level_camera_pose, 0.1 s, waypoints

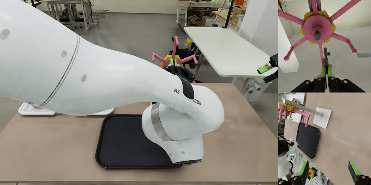R 473 325 522, -68 72 9, 72 64 28, 88. L 130 279 535, 1 -27 96, -100 -2 1, 8. Camera 581, 1 62 79, 100 -2 0
R618581380432572509572564528088 L533570384501473596400498501008

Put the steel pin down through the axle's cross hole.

R618582380432573509572564528088 L535569390509464593400501510000
